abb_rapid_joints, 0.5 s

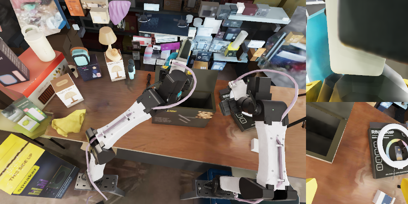R joints 0 80 105 -77 5 -23, 319 -323 347, 61 -8 -79, 27 -91 30, 94. L joints -53 113 128 -32 -37 -10, 411 -59 426, 95 -23 -22, -24 -97 0, 82. Camera -87 32 956, 53 1 -85, 5 -100 2
T_ROB_R: MoveAbsJ [0.1,80.0,104.9,-77.3,4.9,-23.2], vmax, fine, tool0;
T_ROB_R: g_MoveTo 93.9;
T_ROB_L: MoveAbsJ [-52.6,113.2,128.3,-31.7,-37.3,-10.3], vmax, fine, tool0;
T_ROB_L: g_MoveTo 81.8;

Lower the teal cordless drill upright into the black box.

T_ROB_R: g_MoveTo 93.8;
T_ROB_L: MoveAbsJ [-54.0,111.2,128.7,-32.0,-38.0,-10.3], vmax, fine, tool0;
T_ROB_L: g_MoveTo 41.0;
